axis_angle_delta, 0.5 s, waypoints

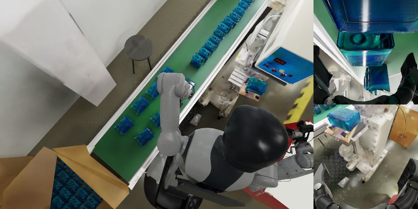R 360 -452 239, 89 36 -28, 38 -93 1, 121. L 415 219 55, 35 -11 -93, 30 95 0, 120. Camera -46 295 1290, 23 8 -97, 31 -95 0

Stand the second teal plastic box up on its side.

left position: 0.7 -0.1 -2.6; rotation: -0.46 -0.89 0.04 1.4; gripper: 11.6
